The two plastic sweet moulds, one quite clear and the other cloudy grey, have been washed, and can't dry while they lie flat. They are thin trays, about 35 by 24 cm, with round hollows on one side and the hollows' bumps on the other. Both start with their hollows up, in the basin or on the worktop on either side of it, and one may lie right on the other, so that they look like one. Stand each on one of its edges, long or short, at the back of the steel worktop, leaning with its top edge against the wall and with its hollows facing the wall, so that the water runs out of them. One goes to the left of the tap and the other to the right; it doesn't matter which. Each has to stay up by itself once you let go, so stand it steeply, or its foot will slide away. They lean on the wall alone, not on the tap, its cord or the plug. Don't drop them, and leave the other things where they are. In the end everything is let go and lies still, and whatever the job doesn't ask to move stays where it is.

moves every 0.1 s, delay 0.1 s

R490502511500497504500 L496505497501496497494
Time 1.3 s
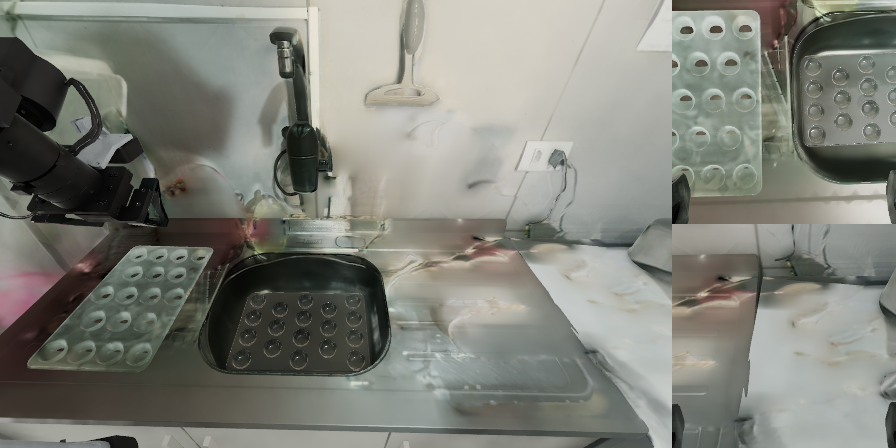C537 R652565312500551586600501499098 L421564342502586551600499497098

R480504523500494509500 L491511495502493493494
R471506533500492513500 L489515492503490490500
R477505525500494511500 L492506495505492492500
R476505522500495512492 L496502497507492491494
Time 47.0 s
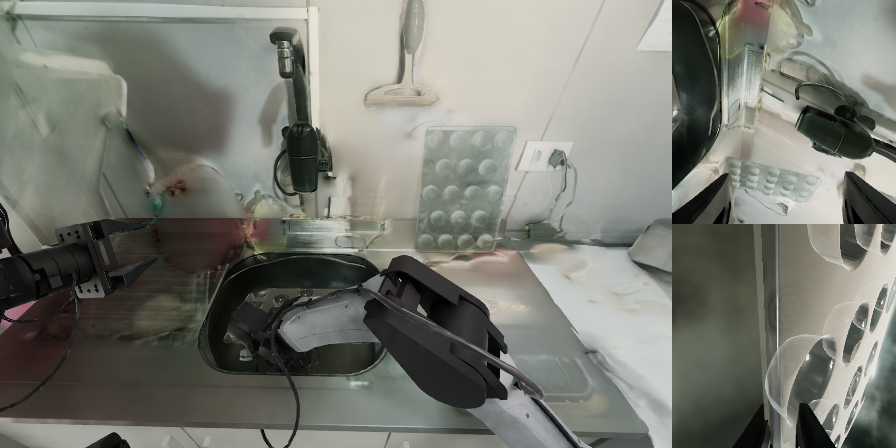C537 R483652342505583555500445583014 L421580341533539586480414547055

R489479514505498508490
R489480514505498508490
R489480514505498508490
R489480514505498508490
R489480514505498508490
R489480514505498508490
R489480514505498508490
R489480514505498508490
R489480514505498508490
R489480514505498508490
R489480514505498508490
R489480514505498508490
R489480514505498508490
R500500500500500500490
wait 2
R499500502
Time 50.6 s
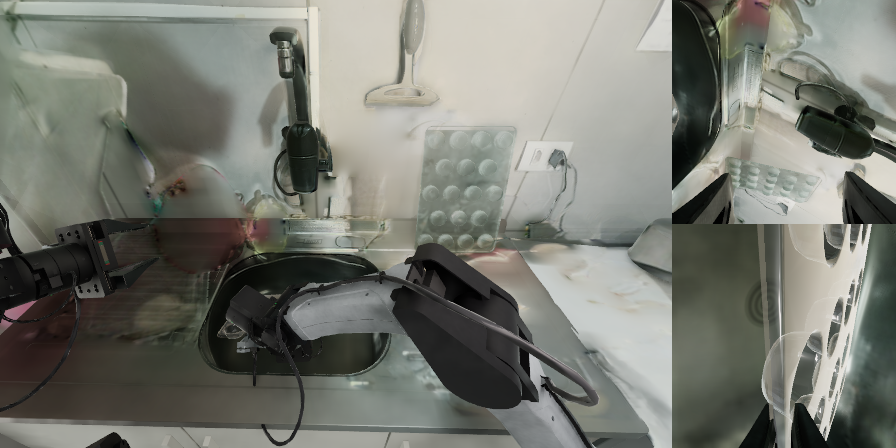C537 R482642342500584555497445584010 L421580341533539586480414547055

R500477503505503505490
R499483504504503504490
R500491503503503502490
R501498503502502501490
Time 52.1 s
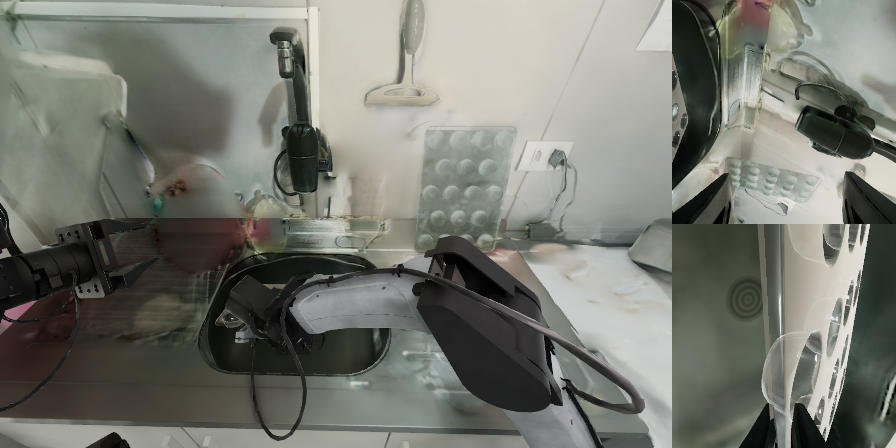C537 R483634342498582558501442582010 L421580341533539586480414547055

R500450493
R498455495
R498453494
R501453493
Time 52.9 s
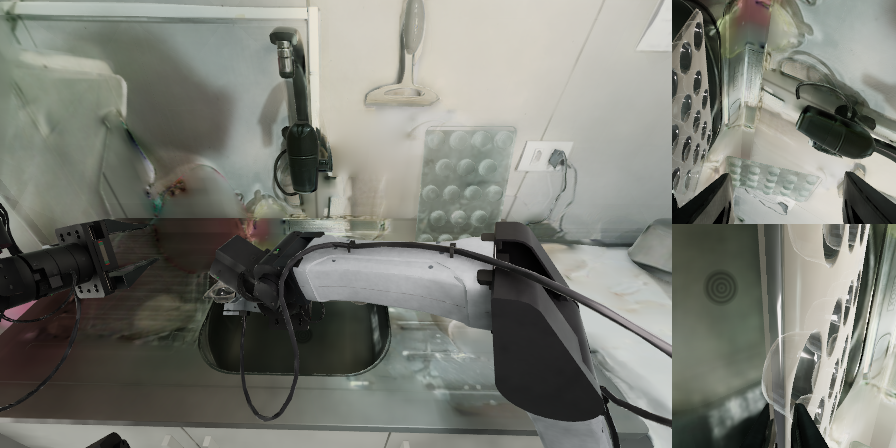C537 R483613341497581559503442581010 L421580341534539586480414547055

R519464498495487502491 L525497498496515495500
R526472499492483501490 L529498495496517494500
R524484499491483499491 L526497496496516494500
R522483499491480502491 L528497495496518493500
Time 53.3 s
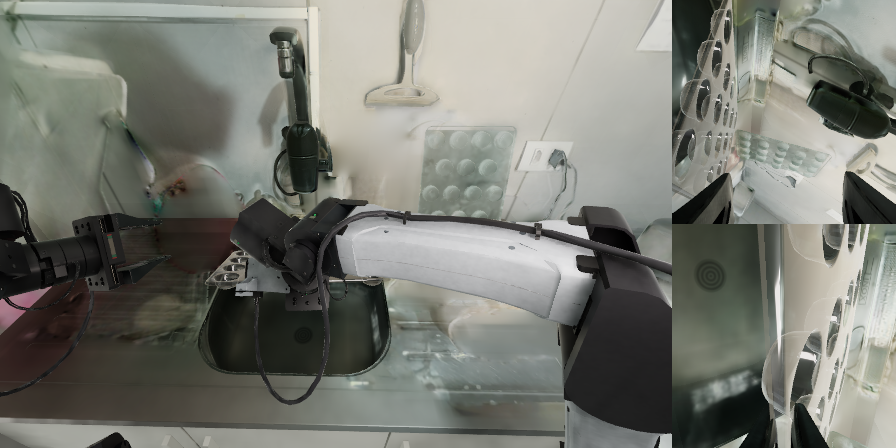C537 R490598341489581557497442582010 L427580342547541578483417554055

R521482497490476504491 L531497494495519492500
R515488495491478504491 L527497494496516494500
R513484498492477506491 L527497493495516493500
R510486496492476506491 L525497493495516493500
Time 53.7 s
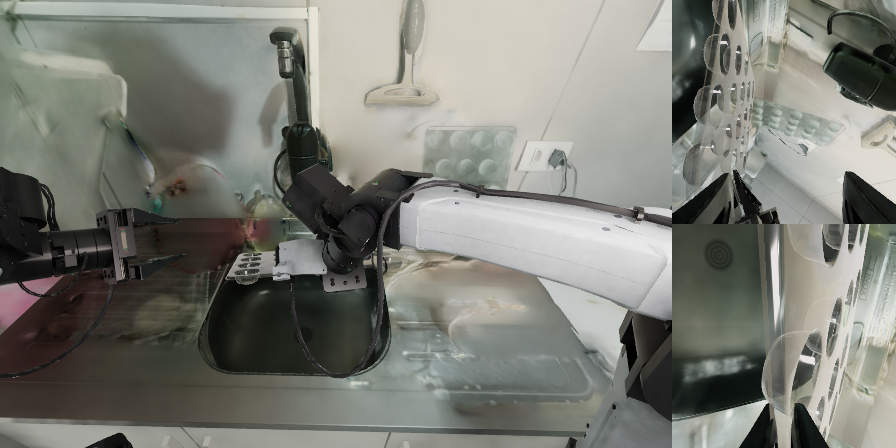C537 R500593343482585550488448584010 L434579343560541569487420559055

R510489495492476506491 L526496494495516493500
R504492495494481505491 L519498493496512494500
R500493492494483505491 L517498492497510495500
R499495490493483505491 L515497493497509495500
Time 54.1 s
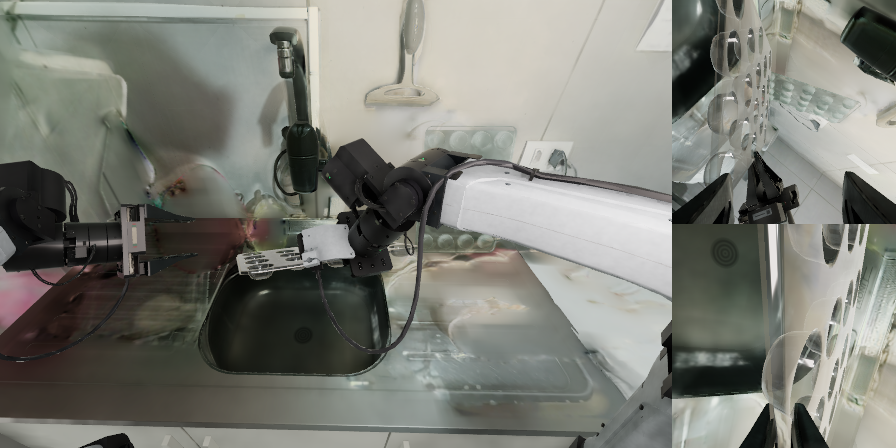C537 R506589345473586544479450584010 L440579343570541558492423563055

R502495491493484504491 L516497494496509495500
R504493492494486504491 L514497494496508495500
R502492491494487504491 L513498494497507495500
R500492491494487505491 L512498494497507495500
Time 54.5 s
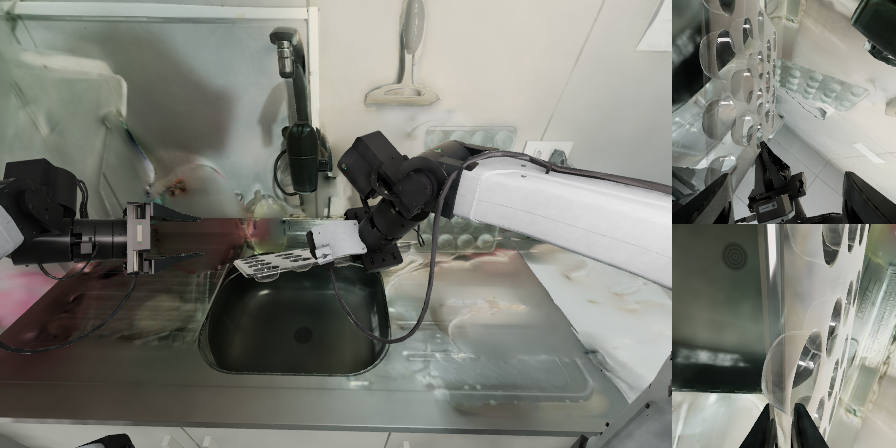C537 R509588345468587538471453583010 L444578342575541552495424565055

R500491492495488505491 L512498494497507495500
R499488493496488506491 L511498495497507495500
R497487492496489506491 L510497495497505495500
R494488492497490506491 L508498495497504496500
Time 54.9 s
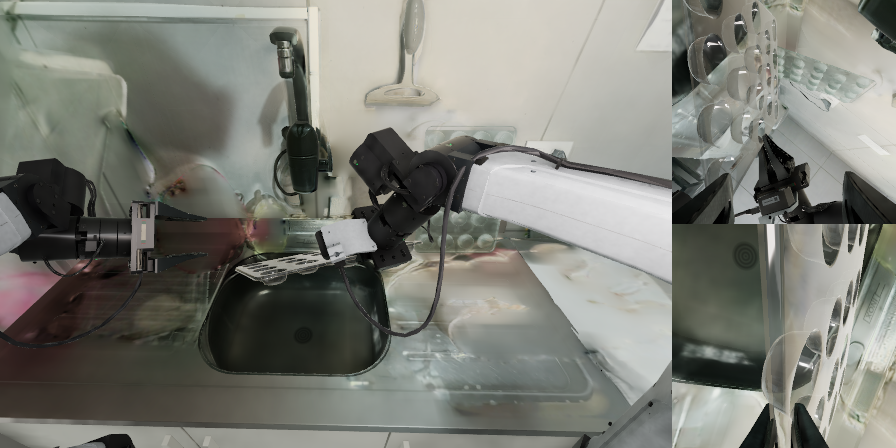C537 R511588345466588534467455583010 L446578342578540549497425566055

R492489493497492506491 L507498494497503496500
R491488493498493506491 L506498495497503496500
R492488494498493506491 L506498495498503496500
R492488495498494506491 L505498495498502497500
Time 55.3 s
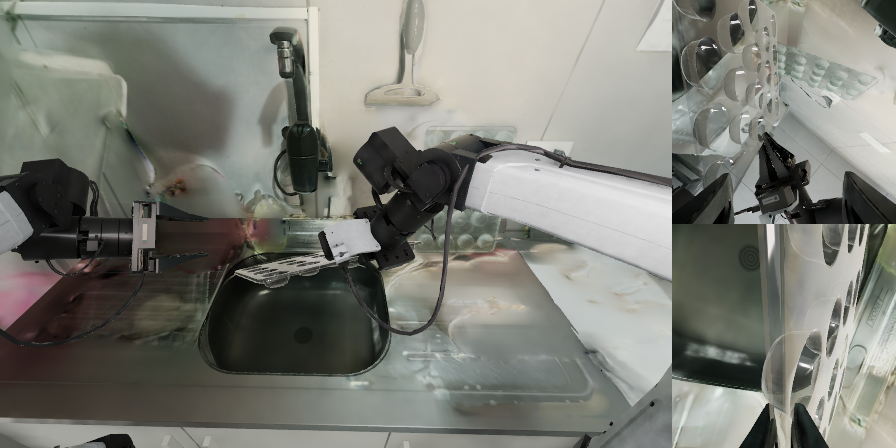C537 R512588344465588532465456583010 L447578342579540547498425566055

R492489495499494506491 L505498496498502497500
R493492496499496504491 L503499497
R495496496499497503491 L502499498
R497498499
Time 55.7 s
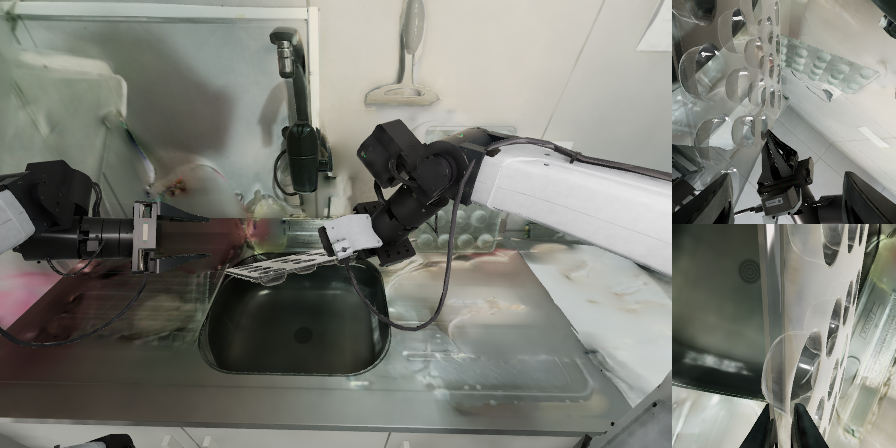C537 R510585343460587529463455582010 L448578341581538545497426568055

hold
hold
hold
hold
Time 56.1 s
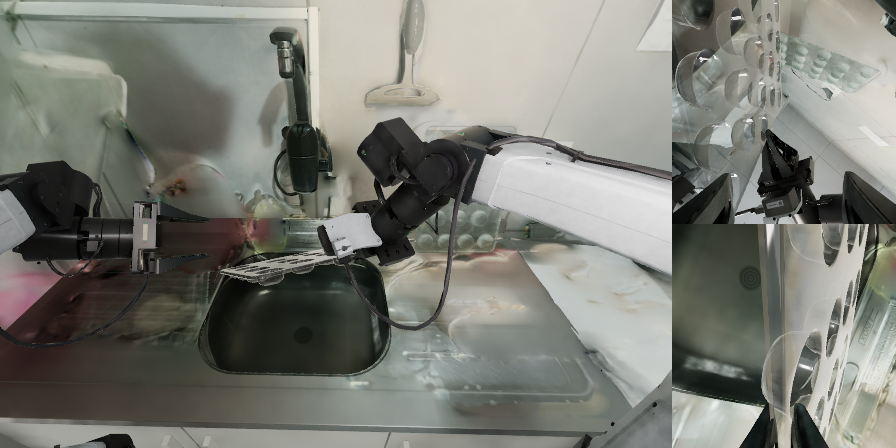C537 R510584343458586528463456581010 L448578340581538545497427568055

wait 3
L502508496502499499500
L504516491503497497500
L507524486504496496500
L507524486506495495500
L505518490508495495500
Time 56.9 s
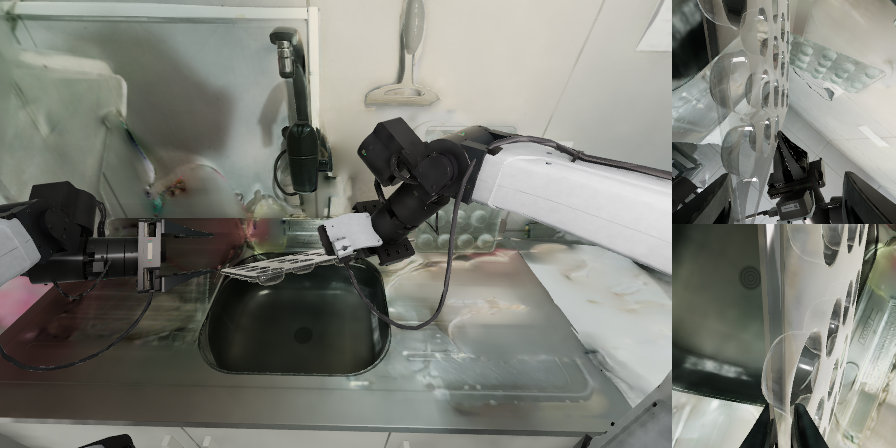C537 R510584343458586528463456582010 L450584336581536546494427568055

L504517493508496495500
L504515495508496495500
L504515495508496496500
L508512500506496497500
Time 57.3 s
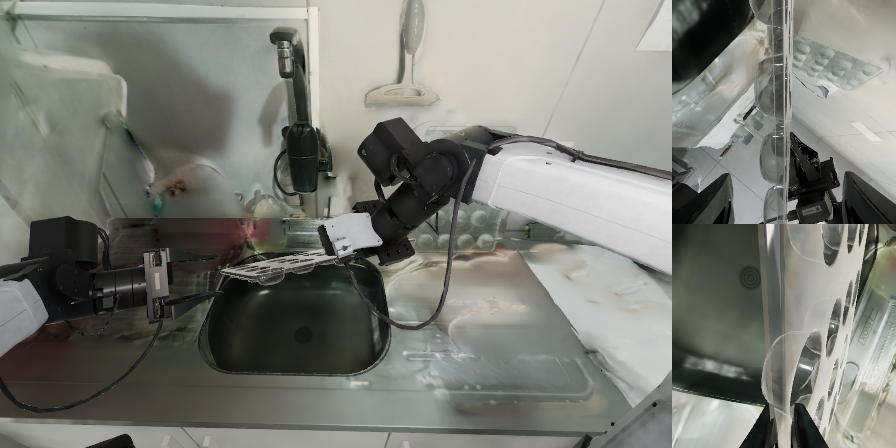C537 R510584343458586528463456582010 L452591332581529551488424564055

L513509505505498498500
L519507514504498499500
L518507521503496501500
L511504522503493501500
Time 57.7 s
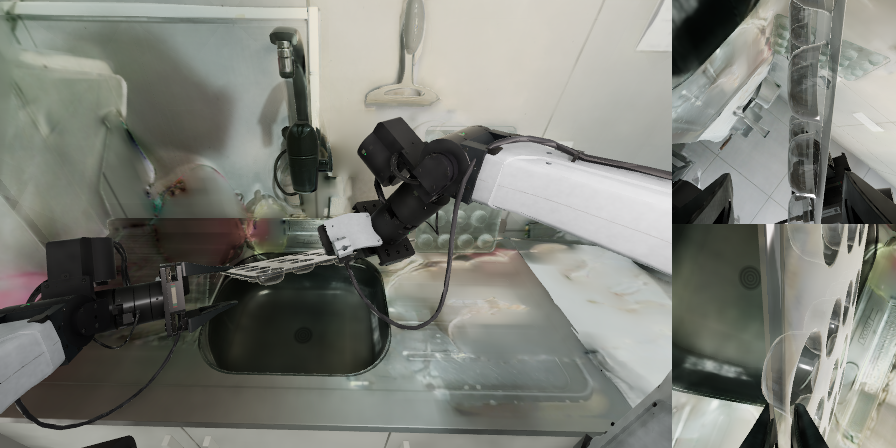C537 R510584343458586528463455581010 L458595331583526549487423563055

L507502524504492501500
L505504522503491501500
L506505520502492501500
L505504518502492501500
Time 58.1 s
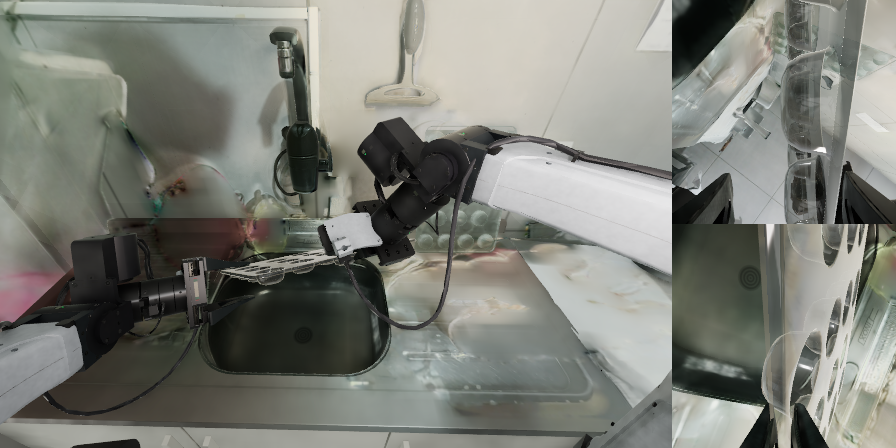C537 R510584343458586528463455581010 L465596335584526548488423562055

L500503516503492501500
L499503514503493501500
L500504513502493501500
L502505512502494500500
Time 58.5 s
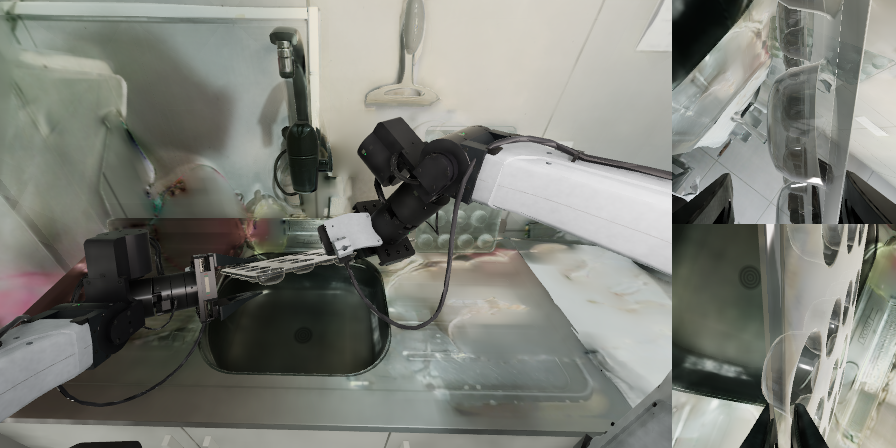C537 R510584343459586528463455581010 L467596338583526549488422562055

L502504512502494500500
L500504511502493500500
L498503510502493500488
L497502509503493500488
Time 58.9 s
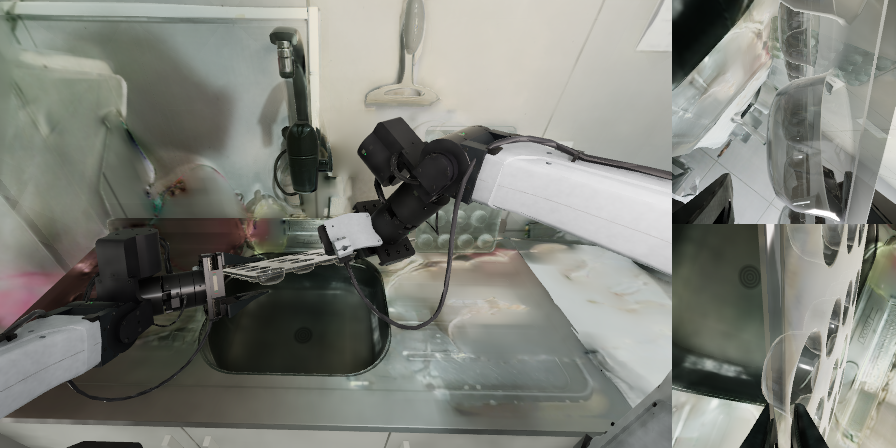C537 R510584343459586529463455581010 L469597339583526549488423562052

L496502508502494501460
L496503507502494501460
L495503506502494500472
L495503506502495501483
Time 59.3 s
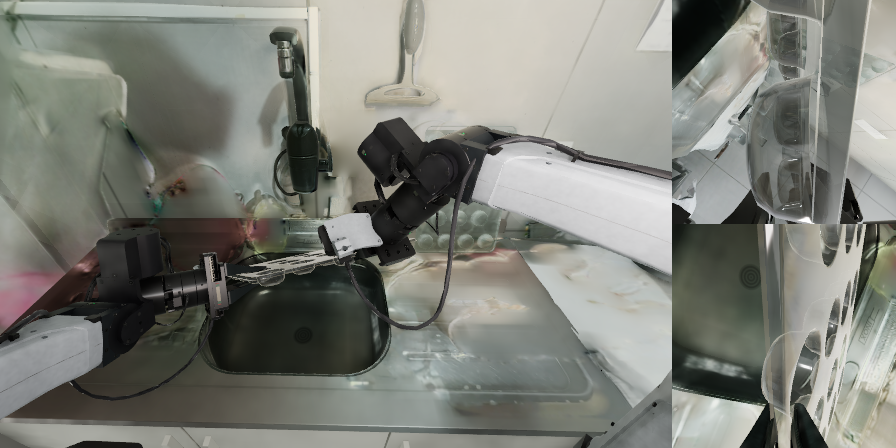C537 R510584343459587528463456582009 L469597340583525550487422562017

L496503505502496501483
L496503504502496501483
L496503504501496501490
L496503504501497502490
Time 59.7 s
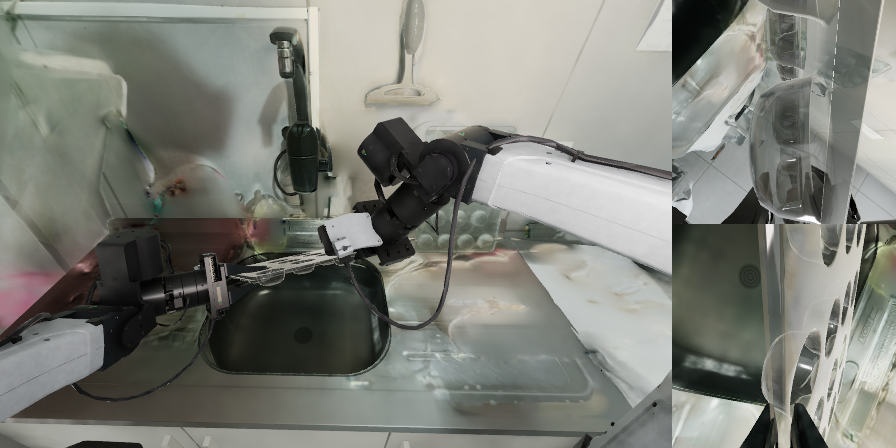C537 R510584343459587529463455581009 L469597340582524551485422561017

L497502503501497502490
L497502503
L498502502
L497502502
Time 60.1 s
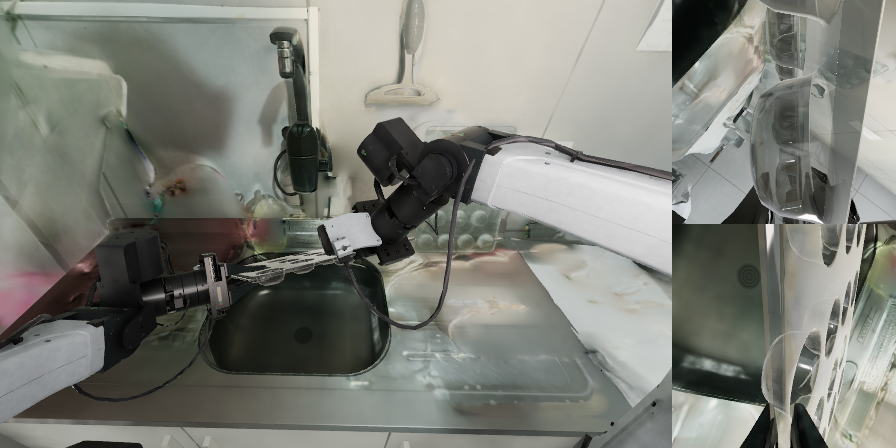C537 R510584343459586529463455581009 L469597340582524552484422560017

L498503501
R500501498 L498502501
R500501498 L499503500
R500501498 L499503500
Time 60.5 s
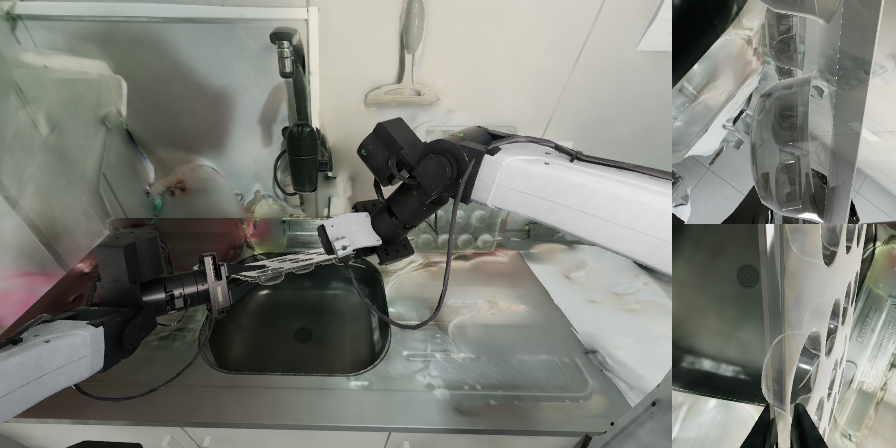C537 R510584343459586529463455581009 L469597341581524553484421560017

R500501498 L499503500
R500501498 L500503500
R500501498 L499503500
R500501498 L500503499
R500501498 L500503499
R500501498 L500503499
R500501498 L500503499
R500501498 L500503499
